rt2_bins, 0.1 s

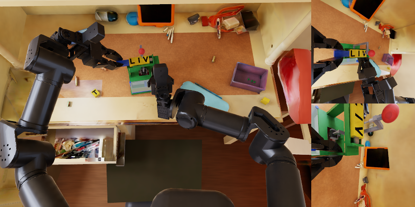R 617 40 89, 88 9 -47, 11 -99 1, 7. L 597 191 181, 9 -67 -74, -99 -13 0, 20. Camera 150 58 974, 33 -1 -94, -2 -100 0

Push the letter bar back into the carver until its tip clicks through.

0 130 124 128 127 128 126 255 128 128 128 128 128 127 255
